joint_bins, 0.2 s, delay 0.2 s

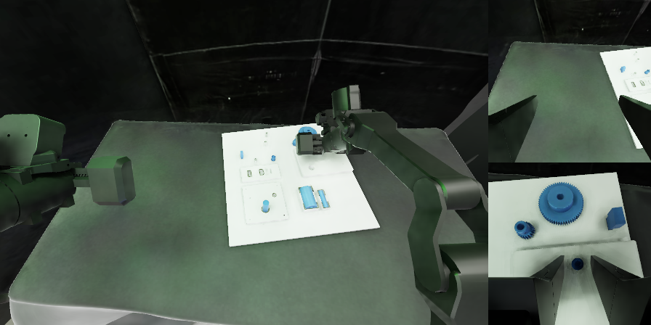R joints 4 138 117 -38 0 0, 588 -204 40, 51 4 -86, 7 -100 0, 28. L joints 1 70 74 -45 0 -1, 350 252 267, 74 1 -67, 2 -100 1, 86. Camera 175 -7 540, 57 6 -82, 5 -100 -4

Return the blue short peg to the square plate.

135 112 117 119 128 126 116 128 128 128 128 128 128 255
